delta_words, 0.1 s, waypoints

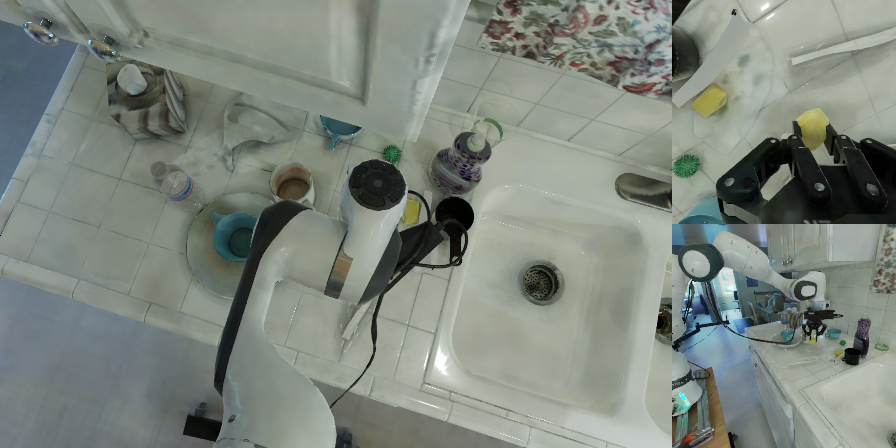R 42 885 164, -2 100 -2, -74 -3 -67, 30. Camera 1191, 0 97 22, 100 0 0

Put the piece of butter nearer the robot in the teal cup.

R left 41 up 11 near 9 tipaway 1 cw 1 tipright 1 close 1
